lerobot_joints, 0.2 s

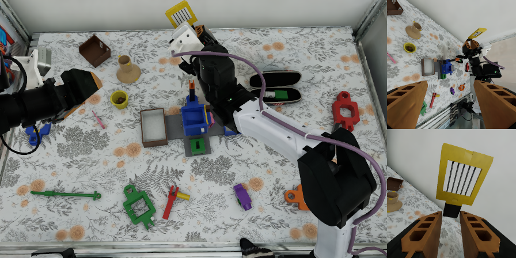R joints 35 116 84 25 19 -33, 528 -2 255, 96 27 -11, 29 -77 56, 28. L joints 2 74 81 -54 37 -28, 330 215 315, 56 -60 -57, 1 -68 73, 78. Camera 5 -2 845, 42 0 -91, -1 -100 -1
{"right_j1.pos": 35.2, "right_j2.pos": 115.6, "right_j3.pos": 83.8, "right_j4.pos": 25.4, "right_j5.pos": 19.2, "right_j6.pos": -33.2, "right_grip.pos": 30, "left_j1.pos": 1.6, "left_j2.pos": 74.1, "left_j3.pos": 80.9, "left_j4.pos": -53.8, "left_j5.pos": 37.4, "left_j6.pos": -28.2, "left_grip.pos": 83}

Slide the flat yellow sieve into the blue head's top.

{"right_j1.pos": 39.5, "right_j2.pos": 119.3, "right_j3.pos": 84.3, "right_j4.pos": 37.7, "right_j5.pos": 23.1, "right_j6.pos": -34.7, "right_grip.pos": 15, "left_j1.pos": 1.6, "left_j2.pos": 74.5, "left_j3.pos": 81.1, "left_j4.pos": -52.9, "left_j5.pos": 37.1, "left_j6.pos": -28.3, "left_grip.pos": 84}
